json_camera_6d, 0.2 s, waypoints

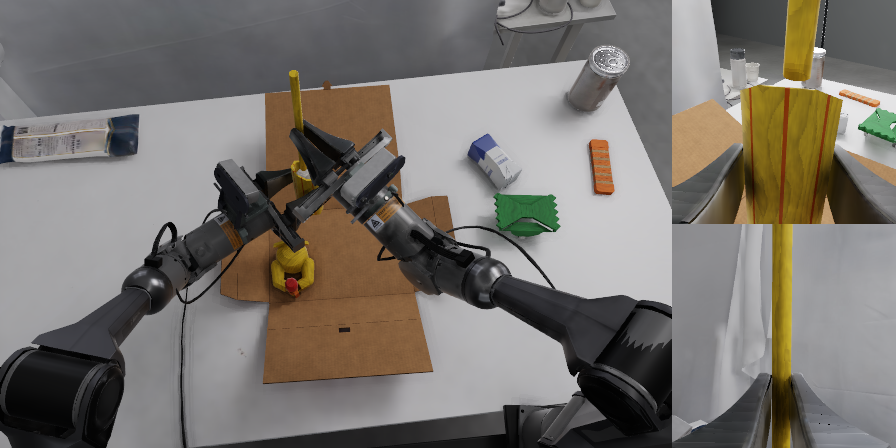R -40 -114 641, -70 -71 4, 68 -66 30, 9. L -47 -60 773, 78 -52 34, 62 71 -35, 41. Camera 875, -3 -43 -90
{"right": {"position": [-0.040, -0.114, 0.641], "rotation": [0.189, -0.238, -0.953, 0.684, -0.664, 0.301], "gripper": 0.009}, "left": {"position": [-0.047, -0.060, 0.773], "rotation": [0.058, -0.480, -0.875, 0.618, 0.706, -0.347], "gripper": 0.041}}

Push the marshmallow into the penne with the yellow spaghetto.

{"right": {"position": [-0.041, -0.106, 0.659], "rotation": [0.179, -0.244, -0.953, 0.687, -0.663, 0.299], "gripper": 0.000}, "left": {"position": [-0.047, -0.060, 0.773], "rotation": [0.058, -0.481, -0.875, 0.618, 0.705, -0.347], "gripper": 0.000}}
